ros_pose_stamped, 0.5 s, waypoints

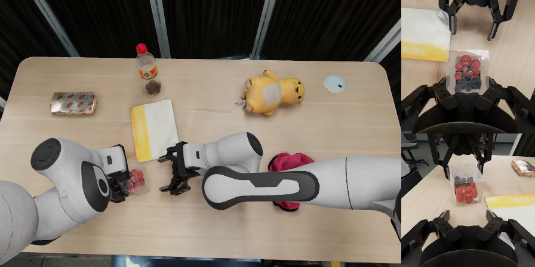R 397 78 33, -14 80 -58, 98 18 0, 85. L 368 188 62, 7 -19 -98, -94 -33 -1, 80. Camera 189 -66 904, 38 3 -93, 5 -100 -1
right_pose: {position: {x: 0.3974, y: 0.0780, z: 0.0326}, orientation: {x: -0.571, y: -0.682, z: -0.294, w: 0.351}}
right_gripper: {position: 0.0850}
left_pose: {position: {x: 0.3678, y: 0.1881, z: 0.0623}, orientation: {x: 0.812, y: -0.575, z: 0.085, w: 0.057}}
left_gripper: {position: 0.0801}

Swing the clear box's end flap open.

right_pose: {position: {x: 0.3966, y: 0.0807, z: 0.0304}, orientation: {x: -0.570, y: -0.681, z: -0.295, w: 0.353}}
left_pose: {position: {x: 0.3642, y: 0.1884, z: 0.0622}, orientation: {x: 0.812, y: -0.574, z: 0.083, w: 0.058}}
left_gripper: {position: 0.0401}
